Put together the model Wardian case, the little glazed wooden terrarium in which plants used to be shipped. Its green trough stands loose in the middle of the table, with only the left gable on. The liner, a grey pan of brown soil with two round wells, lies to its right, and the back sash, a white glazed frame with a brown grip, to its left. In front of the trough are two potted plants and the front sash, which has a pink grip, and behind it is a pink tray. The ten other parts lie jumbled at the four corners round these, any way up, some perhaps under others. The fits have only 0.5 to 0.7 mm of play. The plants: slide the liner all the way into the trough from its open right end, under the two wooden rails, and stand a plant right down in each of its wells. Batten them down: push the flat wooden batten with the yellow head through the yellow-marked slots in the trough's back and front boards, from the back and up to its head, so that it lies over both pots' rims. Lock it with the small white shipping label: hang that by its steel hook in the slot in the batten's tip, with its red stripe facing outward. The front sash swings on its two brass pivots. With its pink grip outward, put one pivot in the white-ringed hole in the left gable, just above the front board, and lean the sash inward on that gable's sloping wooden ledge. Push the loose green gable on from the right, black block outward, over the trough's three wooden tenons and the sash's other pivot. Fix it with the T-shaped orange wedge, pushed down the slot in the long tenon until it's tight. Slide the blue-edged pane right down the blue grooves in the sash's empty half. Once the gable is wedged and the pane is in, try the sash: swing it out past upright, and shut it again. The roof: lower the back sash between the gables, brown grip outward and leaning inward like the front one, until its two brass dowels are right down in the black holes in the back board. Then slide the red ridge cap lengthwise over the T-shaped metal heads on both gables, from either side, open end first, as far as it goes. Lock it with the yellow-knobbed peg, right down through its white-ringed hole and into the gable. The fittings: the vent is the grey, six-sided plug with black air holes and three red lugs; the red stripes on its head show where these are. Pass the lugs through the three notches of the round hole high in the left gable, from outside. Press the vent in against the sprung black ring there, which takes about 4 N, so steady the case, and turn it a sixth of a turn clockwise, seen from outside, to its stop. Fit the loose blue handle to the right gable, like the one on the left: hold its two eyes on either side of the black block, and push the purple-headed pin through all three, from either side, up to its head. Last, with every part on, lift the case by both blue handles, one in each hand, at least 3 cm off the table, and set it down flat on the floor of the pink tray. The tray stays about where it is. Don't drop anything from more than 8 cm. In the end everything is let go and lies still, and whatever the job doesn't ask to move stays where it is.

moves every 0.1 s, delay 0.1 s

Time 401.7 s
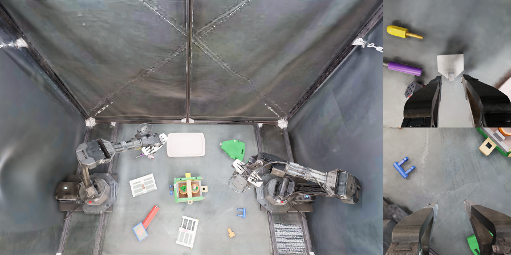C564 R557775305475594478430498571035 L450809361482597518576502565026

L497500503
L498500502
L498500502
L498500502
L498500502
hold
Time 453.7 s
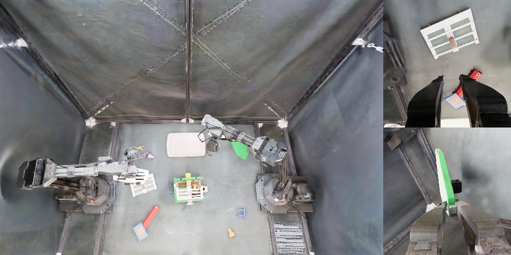C564 R554773360564577490434561545009 L435772304499600500600501499021

R485487488517513505492
R485489487517513505492
R486491486516514505492
R486493486515514505492
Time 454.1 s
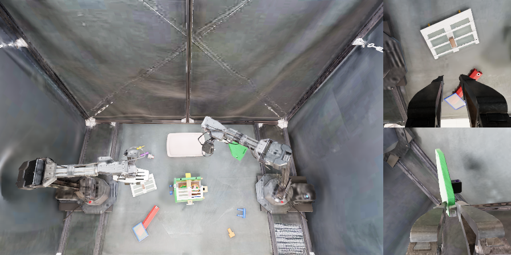C564 R551769356558581495442546567009 L435772304499600500600501499021

R487494486515514505492
R488495485514515505492
R488497484514515505492
R489497484513515506492
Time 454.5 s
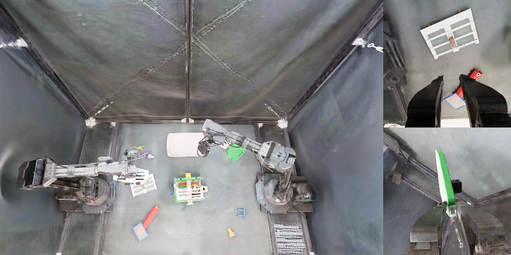C564 R548766352553585499455529585009 L435772304499600500600501499021

R489498484513516506492
R489498483513516506492
R489499483512516506492
R489500483511517506492
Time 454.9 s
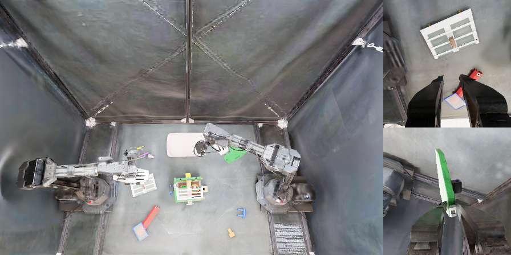C564 R545764347548588503473512596009 L435772304499600500600501499021

R490500483511517506492
R490500483511517506492
R490501482511517506492
R490501482510518507492
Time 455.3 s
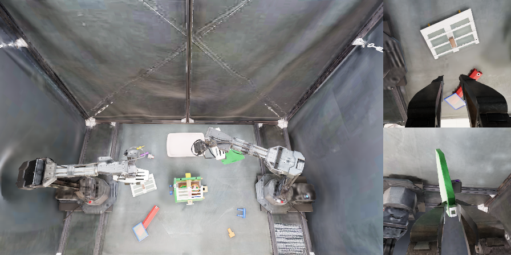C564 R544763342544590504493499600009 L435772304499600500600501499021

R490503482509518507492
R491503482509518507492
R491503481509518506492
R491503481508519506492
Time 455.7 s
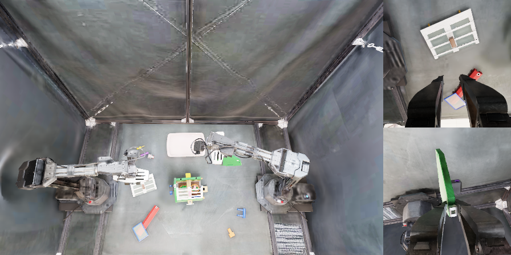C564 R542763337538592505517488598009 L435772304499600500600501499021

R491505481507519506492
R491505482507519507492
R492505482507519507492
R492506481507519507492
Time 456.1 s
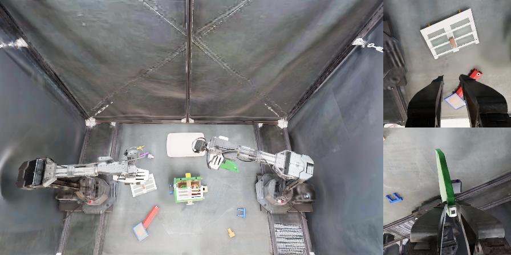C564 R541763331532595505544480587009 L435772304499600500600501499021

R492507481506520506492
R492507481506520507492
R493508481505520507492
R493509480505520506492
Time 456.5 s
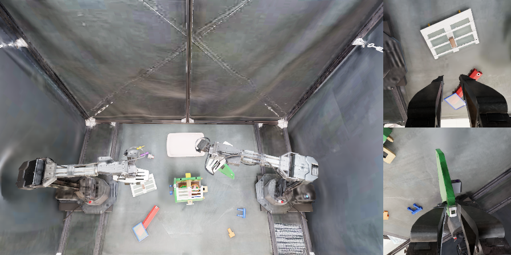C564 R540765325526596505567479571009 L435772304499600500600501499021

R493510481504520506492
R493511481504520506492
R494511481503521506492
R494513481503521506492
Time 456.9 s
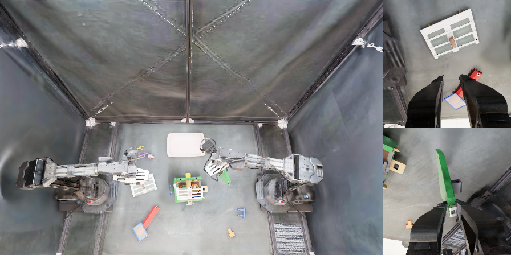C564 R539767320521598503582480553009 L435772304499600500600501499021

R494514481502520506492
R494514481502520506492
R495515482501519505492
R495515483501518504492
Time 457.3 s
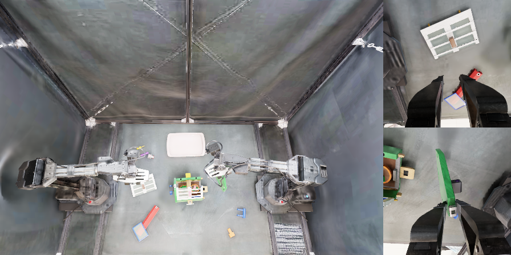C564 R539770314515599501595486527009 L435772304499600500600501499021

R494514485501515503492
R494513487501513503492
R494512488500511503492
R494512489500510502492
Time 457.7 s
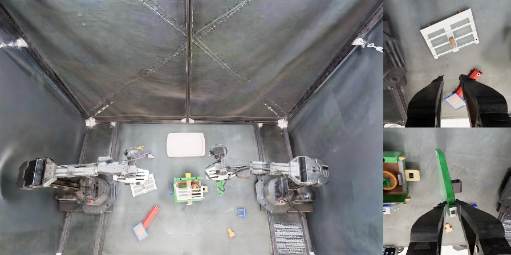C564 R538773310511599500599489511009 L435772304499600500600501499021

R488512490500508501492
R485512491500506501492
R485512493500504500492
R484511495
